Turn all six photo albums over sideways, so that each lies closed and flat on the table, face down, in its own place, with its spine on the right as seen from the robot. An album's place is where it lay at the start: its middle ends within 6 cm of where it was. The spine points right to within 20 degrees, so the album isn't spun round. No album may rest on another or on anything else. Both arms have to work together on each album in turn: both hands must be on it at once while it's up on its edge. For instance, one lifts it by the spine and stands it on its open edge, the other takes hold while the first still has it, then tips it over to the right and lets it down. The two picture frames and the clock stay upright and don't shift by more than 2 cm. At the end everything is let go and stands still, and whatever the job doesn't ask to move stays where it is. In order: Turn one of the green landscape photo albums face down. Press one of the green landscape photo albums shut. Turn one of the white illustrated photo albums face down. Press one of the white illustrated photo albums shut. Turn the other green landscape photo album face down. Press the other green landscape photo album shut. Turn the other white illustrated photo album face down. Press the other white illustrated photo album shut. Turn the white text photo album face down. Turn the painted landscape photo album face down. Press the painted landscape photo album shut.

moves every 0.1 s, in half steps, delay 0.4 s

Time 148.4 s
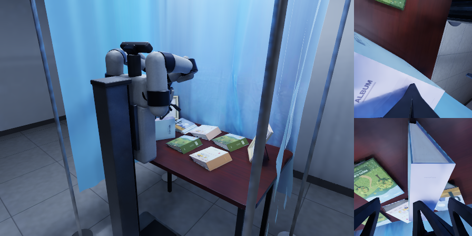C520 R461615574531594517462496593079e512532526 L472623579469579447463439430000e429522578

R496500498 L505506496
L505506496
L505506496
L505506496
R496526508504510502500 L508506491
R491552518510522505500 L508506485
R502570509505516503500 L510506481
R510570502 L512506480
R511544501 L512506480
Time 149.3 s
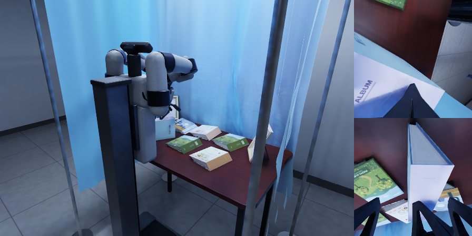C520 R460615574531594517463495593079e512533526 L472623579469579447463439430000e429522578

R505524503501500502460 L510508481
R501516507503498503460 L510508481
R500512503501498502471 L508510485
R502508496500500500487 L507512489
R502508496500500500487 L507510489
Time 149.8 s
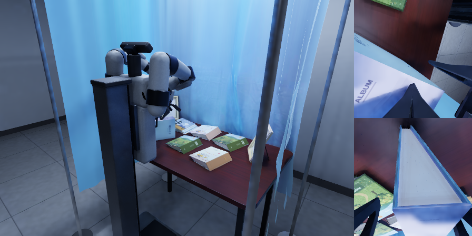C520 R463629576532593516472493596072e510542529 L473623578469579448464439429000e430522578

R502508496498500501487 L507510489
R500508494 L507506489
R500508494 L507504489
R490496501508492504490 L499496496
R481484505519484507490 L491488502
R478482511526478509490 L488488507
R479484515527480511490 L488492513
R481488518523484512490 L498472525
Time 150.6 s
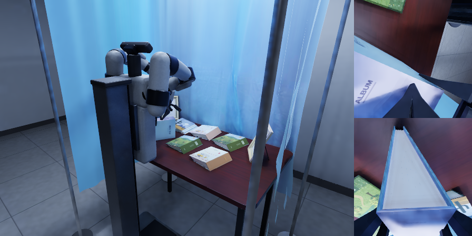C520 R462629578530593519470490595049e510543529 L473623577469579448464439429000e430521578

R484492516519484510490 L510448533
R488496510518486509490 L518434543
R495500504510494505490 L516456528
R494502505510492505490 L505470537
R491498511515488508490 L493472553
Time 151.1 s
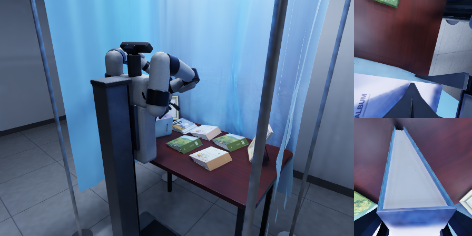C520 R458627580519590539458471586049e515545526 L471619579468578446463438431000e428520577

R492498512516488510490 L487466571
R497502505508494506490 L494476542
R495500510511492507490 L498480541503496495500e504490492
R490498516517486511490 L498476554508492491500e501488492
R496500514516488510490 L496476558509490492500
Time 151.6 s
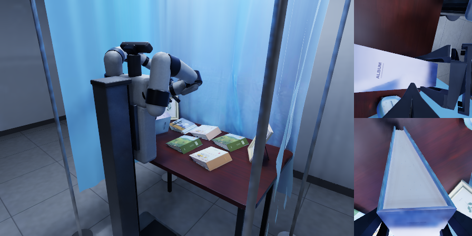C520 R456627582510586550452459578049e519547524 L471609591468579447462439431000e428516575

R499506514515488511490 L512484527511486485500
R494504521520484514490 L523492509517478480500
R496506527523482518490 L525494502519474479500
R503510526520484517490 L529490504518474477500
R502514527518484519490 L528492502515472477500
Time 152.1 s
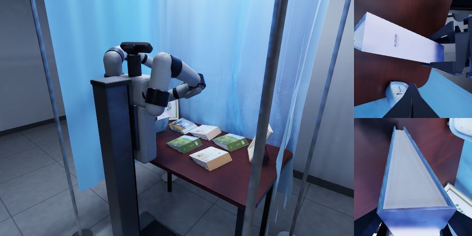C520 R454628584498581559449449569049e523551520 L469605603475583450464444425000e426515574

R499512533521482519490 L525494502513472478500
R499522533520484520490 L516492500507484486500
R499534533517484520490 L507490499500496494500
R501532517506490508516 L507492499
R509534498496498495516 L510492499
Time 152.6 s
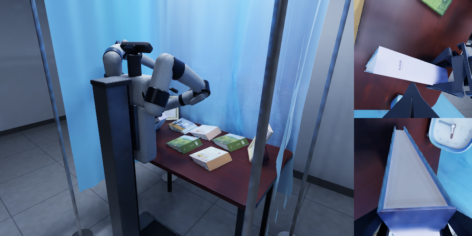C520 R452631590475568569448431550049e528558515 L474606604501592461476463411000e419512573

R502530490492498491528 L509492498
R497530490494498490517 L509492498
R502540493494500490519 L509492498
R503546495495500491512 L509492498
R502528496498500494506 L509492498
